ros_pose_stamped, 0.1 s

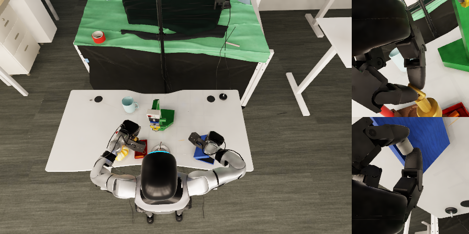R 272 -237 112, 7 20 -98, 94 -35 0, 17, tips 4 71 129, 2 96 125, -44 44 62. L 322 166 141, 11 17 -98, -78 62 2, 3, tips 19 -78 125, 18 -83 128, -33 -36 59. Camera -162 -46 1157, 50 -2 -86, -5 -100 0
right_pose: {position: {x: 0.2716, y: -0.2365, z: 0.1117}, orientation: {x: -0.817, y: -0.566, z: -0.085, w: 0.062}}
right_gripper: {position: 0.0170}
right_thumb: {thumb_x: 0.0039, thumb_y: 0.0710, thumb_z: 0.1294}
right_index: {index_x: 0.0024, index_y: 0.0959, index_z: 0.1247}
right_middle: {middle_x: -0.0435, middle_y: 0.0443, middle_z: 0.0621}
left_pose: {position: {x: 0.3220, y: 0.1661, z: 0.1406}, orientation: {x: -0.432, y: 0.896, z: 0.054, w: 0.090}}
left_gripper: {position: 0.0030}
left_thumb: {thumb_x: 0.0186, thumb_y: -0.0779, thumb_z: 0.1250}
left_index: {index_x: 0.0180, index_y: -0.0833, index_z: 0.1282}
left_middle: {middle_x: -0.0328, middle_y: -0.0363, middle_z: 0.0590}

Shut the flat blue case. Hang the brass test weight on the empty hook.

right_pose: {position: {x: 0.2669, y: -0.2519, z: 0.1051}, orientation: {x: -0.815, y: -0.571, z: -0.082, w: 0.057}}
right_gripper: {position: 0.0000}
right_thumb: {thumb_x: 0.0039, thumb_y: 0.0711, thumb_z: 0.1293}
left_pose: {position: {x: 0.3104, y: 0.1494, z: 0.1591}, orientation: {x: -0.418, y: 0.902, z: 0.045, w: 0.097}}
left_gripper: {position: 0.0000}
